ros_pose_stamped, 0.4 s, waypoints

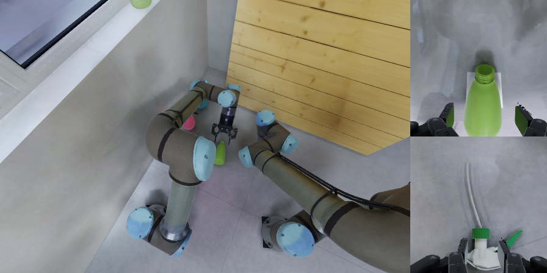R 375 -259 67, -21 -27 -94, -78 63 0, 39. L 438 -12 67, -68 11 -73, -17 -99 0, 75. Camera 59 15 965, 41 7 -91, 9 -99 -4
right_pose: {position: {x: 0.3754, y: -0.2595, z: 0.0671}, orientation: {x: 0.426, y: -0.888, z: 0.075, w: 0.157}}
right_gripper: {position: 0.0387}
left_pose: {position: {x: 0.4383, y: -0.0117, z: 0.0674}, orientation: {x: -0.926, y: 0.077, z: 0.369, w: 0.030}}
left_gripper: {position: 0.0747}

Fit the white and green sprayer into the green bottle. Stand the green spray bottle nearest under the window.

right_pose: {position: {x: 0.3720, y: -0.2667, z: 0.0481}, orientation: {x: 0.427, y: -0.888, z: 0.075, w: 0.156}}
right_gripper: {position: 0.0393}
left_pose: {position: {x: 0.4199, y: -0.0093, z: 0.0496}, orientation: {x: -0.926, y: 0.078, z: 0.367, w: 0.030}}
left_gripper: {position: 0.0752}
